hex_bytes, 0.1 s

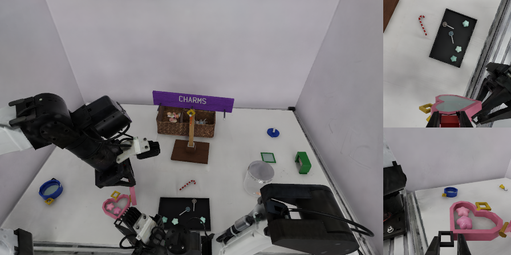R -163 550 243, -90 4 43, 43 -4 90, 16. L -145 457 318, 37 92 13, 33 0 -94, 20. Camera 691, 1 67 75, 100 -2 0

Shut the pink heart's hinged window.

800800800800800800F62800800800800800800D77
